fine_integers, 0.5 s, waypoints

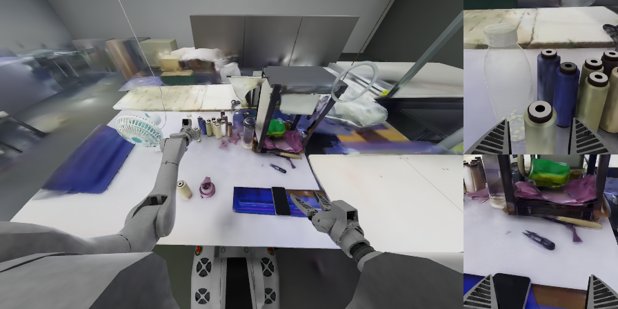R 295 -301 118, 86 10 -50, 12 -99 0, 99. L 770 273 104, 87 3 -50, 4 -100 0, 64. Base. Head 0 48. Camera 50 25 674, 66 0 -75, 0 -100 0
29546,-30129,11799,-26623,-1562,-15436,9929,77002,27284,10431,-27051,-543,-15632,6446,0,0,0,0,8443

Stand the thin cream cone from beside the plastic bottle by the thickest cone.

29574,-30139,11792,-26629,-1578,-15452,10117,78358,27292,8743,-27004,-517,-15679,6547,0,0,-2,0,8424
